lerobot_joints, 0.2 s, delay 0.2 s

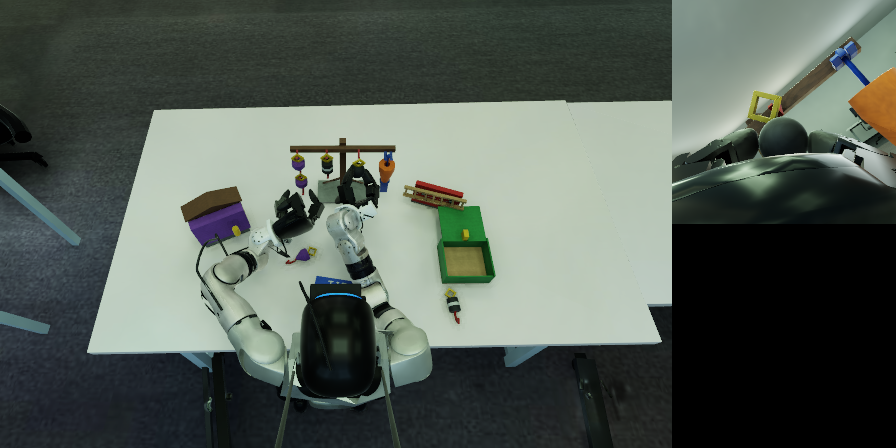R joints -54 12 6 14 47 3 -91, 435 -49 219, 87 3 49, 35 -74 -57, 36, tips -29 65 129, -30 108 124, -56 44 53. L joints -75 50 -114 17 62 59 49, 420 94 153, 100 -2 -9, -2 -100 3, 47, tips 27 54 123, 31 114 125, 53 41 49. Camera -126 -10 995, 48 1 -88, 0 -100 -2
{"right_j1.pos": -53.8, "right_j2.pos": 12.1, "right_j3.pos": 5.7, "right_j4.pos": 13.8, "right_j5.pos": 47.2, "right_j6.pos": 3.1, "right_j7.pos": -90.6, "right_grip.pos": 37, "right_thumb_x.pos": -29.5, "right_thumb_y.pos": 64.5, "right_thumb_z.pos": 129.1, "right_index_x.pos": -30.2, "right_index_y.pos": 107.8, "right_index_z.pos": 123.9, "right_middle_x.pos": -56.1, "right_middle_y.pos": 43.8, "right_middle_z.pos": 53.1, "left_j1.pos": -74.8, "left_j2.pos": 49.5, "left_j3.pos": -113.8, "left_j4.pos": 17.2, "left_j5.pos": 61.8, "left_j6.pos": 58.7, "left_j7.pos": 48.8, "left_grip.pos": 50, "left_thumb_x.pos": 26.7, "left_thumb_y.pos": 54.5, "left_thumb_z.pos": 123.2, "left_index_x.pos": 31.2, "left_index_y.pos": 113.8, "left_index_z.pos": 125.1, "left_middle_x.pos": 52.8, "left_middle_y.pos": 40.5, "left_middle_z.pos": 48.7}

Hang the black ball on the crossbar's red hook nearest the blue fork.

{"right_j1.pos": -51.4, "right_j2.pos": 11.7, "right_j3.pos": 5.8, "right_j4.pos": 12.5, "right_j5.pos": 48.6, "right_j6.pos": 1.8, "right_j7.pos": -84.1, "right_grip.pos": 23, "right_thumb_x.pos": -29.5, "right_thumb_y.pos": 64.5, "right_thumb_z.pos": 129.1, "right_index_x.pos": -30.3, "right_index_y.pos": 108.1, "right_index_z.pos": 124.0, "right_middle_x.pos": -56.1, "right_middle_y.pos": 43.8, "right_middle_z.pos": 53.1, "left_j1.pos": -74.8, "left_j2.pos": 49.5, "left_j3.pos": -113.8, "left_j4.pos": 17.2, "left_j5.pos": 61.8, "left_j6.pos": 58.7, "left_j7.pos": 48.8, "left_grip.pos": 55, "left_thumb_x.pos": 26.4, "left_thumb_y.pos": 55.3, "left_thumb_z.pos": 123.1, "left_index_x.pos": 31.0, "left_index_y.pos": 113.0, "left_index_z.pos": 125.0, "left_middle_x.pos": 52.8, "left_middle_y.pos": 40.5, "left_middle_z.pos": 48.7}
